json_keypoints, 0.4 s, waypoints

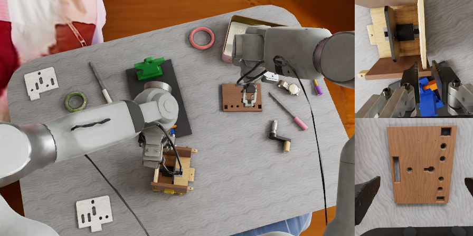R 526 -262 78, 0 0 -100, -97 26 0, 100. L 397 38 148, 0 1 -100, 37 93 1, 17. Camera 106 63 1254, 31 -9 -95, -26 -97 0
{"right": {"points": [526.0, -261.0, 198.4, 583.9, -277.2, 78.4, 467.6, -245.9, 78.5]}, "left": {"points": [396.2, 37.3, 267.8, 403.7, 55.3, 148.0, 389.8, 20.7, 147.7]}}

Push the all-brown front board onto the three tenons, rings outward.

{"right": {"points": [524.5, -261.9, 152.8, 583.2, -277.8, 33.2, 467.0, -247.3, 32.4]}, "left": {"points": [396.4, 37.3, 267.7, 403.9, 55.5, 147.9, 390.0, 20.8, 147.6]}}
